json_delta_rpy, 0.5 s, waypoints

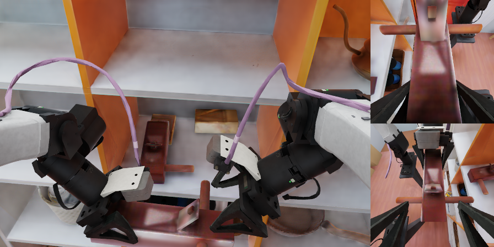R 185 -77 200, -6 75 -66, 99 -1 -10, 89. L 182 68 135, -9 -66 -75, -99 2 10, 64. Camera -132 -48 617, 78 7 -62, 8 -100 0

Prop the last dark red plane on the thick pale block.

{"right": {"position": {"x": -0.4, "y": 62.4, "z": -57.0}, "rotation": {"roll": -1.6, "pitch": -0.7, "yaw": -1.0}}, "left": {"position": {"x": 1.8, "y": 0.9, "z": 0.8}, "rotation": {"roll": 0.2, "pitch": -0.6, "yaw": 0.0}, "grip": 0.25}}
